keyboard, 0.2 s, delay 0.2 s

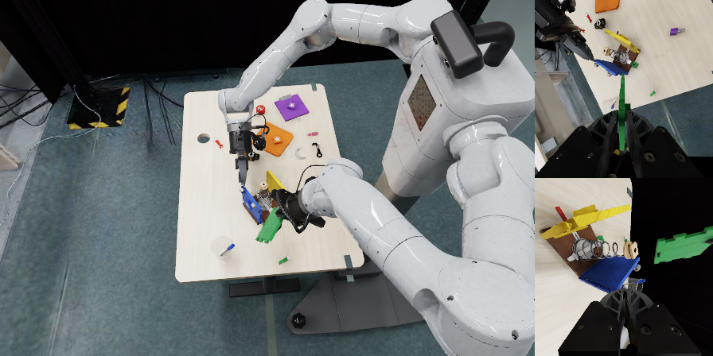R -84 922 522, 7 58 -81, 6 -82 -57, 0. L 32 813 355, -39 91 15, 83 42 -37, 8. Camera 1071, 0 86 50, 100 0 0

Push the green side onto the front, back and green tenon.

L> a1 f3 w1 k6 e5 l2 x8
